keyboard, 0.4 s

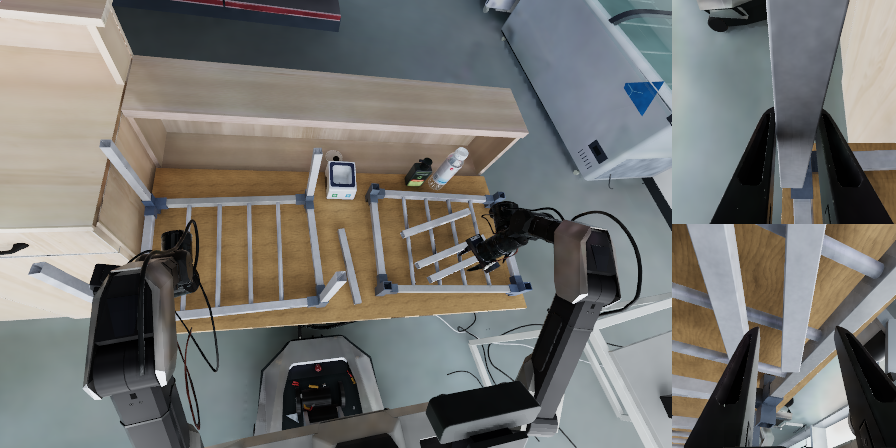R 543 814 292, -16 99 -5, 45 2 -89, 43. L -337 723 125, -86 48 -17, -10 17 98, 20. Camera 947, 16 89 42, 98 -18 0

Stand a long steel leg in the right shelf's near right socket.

R> f2 w1 e1 L> a4 s2 k1 j2 x20
